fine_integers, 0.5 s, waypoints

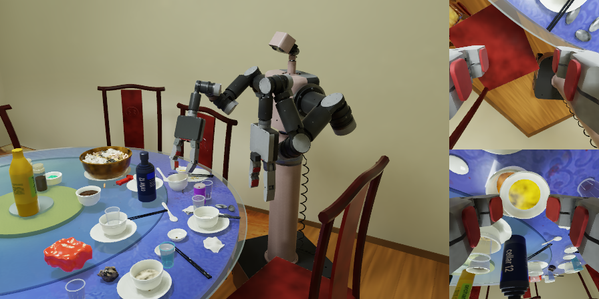R 543 -49 100, 30 29 -91, -59 81 6, 59. L 344 424 169, 1 -1 -100, 3 -100 1, 106. Camera 951 1677 850, -32 -88 -34, -94 34 0
54258,-4923,10032,-8289,26186,2652,5870,34389,42427,16860,31352,478,197,10600

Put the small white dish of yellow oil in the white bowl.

55754,-5222,10152,-7334,26356,2607,5783,34398,42450,16866,31345,488,195,10600
